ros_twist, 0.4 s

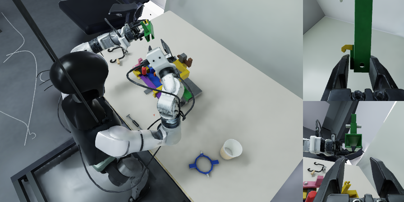R 294 3 385, 40 90 15, 78 -42 47, 38. L 350 113 373, 49 -67 56, 20 -53 -82, 27. Camera -35 -357 824, 34 40 -85, 76 -65 0

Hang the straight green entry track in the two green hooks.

right_twist: {linear: {x: 0.028, y: 0.016, z: -0.013}, angular: {x: -0.46, y: -0.21, z: 0.01}}
right_gripper: {position: 0.038}
left_twist: {linear: {x: -0.011, y: 0.031, z: 0.012}, angular: {x: -0.02, y: 0.05, z: 0.09}}
left_gripper: {position: 0.000}
